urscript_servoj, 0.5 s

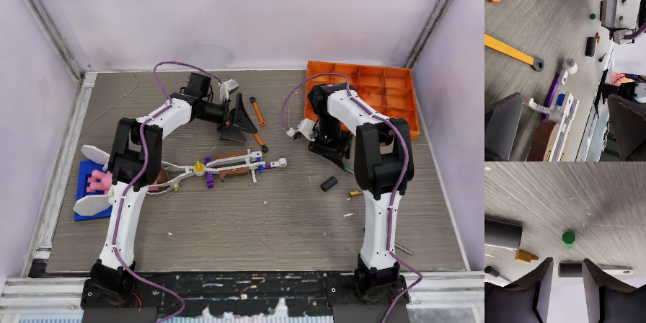R joints 11 124 95 -70 11 -48, 355 -290 45, -12 -20 -97, 87 -50 0, 32. L joints -20 142 110 -23 62 -25, 439 -16 69, -4 -92 -38, -24 -36 90, 89. Camera -162 -9 962, 49 1 -87, -1 -100 -2
servoj([0.1966, 2.1645, 1.6626, -1.2297, 0.1839, -0.8325]) # right
rq_move(164) # right
servoj([-0.3438, 2.4832, 1.9140, -0.3991, 1.0851, -0.4317]) # left
rq_move(2) # left

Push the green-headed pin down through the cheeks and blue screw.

servoj([0.2168, 2.2466, 1.6748, -1.2286, 0.2584, -0.7970]) # right
rq_move(162) # right
rq_move(0) # left
